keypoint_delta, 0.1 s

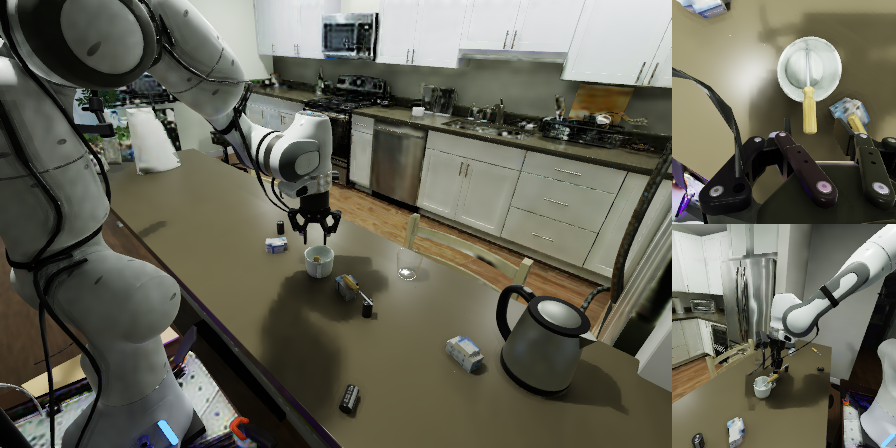R -48 481 761, 0 100 6, 100 0 -6, 51. Camera 628, 1 49 87, 100 -2 0

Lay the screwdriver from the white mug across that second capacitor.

R503501503505500498496499499
